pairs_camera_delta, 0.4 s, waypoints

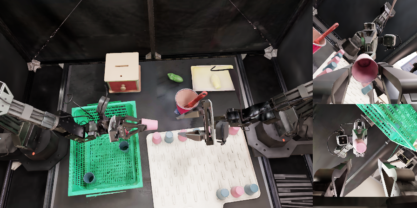R 79 74 796, -99 13 2, 13 95 27, 52. L -42 70 801, 99 -12 1, 4 28 -96, 39. Camera 968, -2 -44 -90

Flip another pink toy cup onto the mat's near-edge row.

R: position x=-32 y=-20 z=+5 rotation rx=+2.5 ry=-1.4 rz=+4.4 grip=+1 | L: position x=+23 y=-16 z=+1 rotation rx=+3.0 ry=+3.0 rz=-5.9 grip=-11
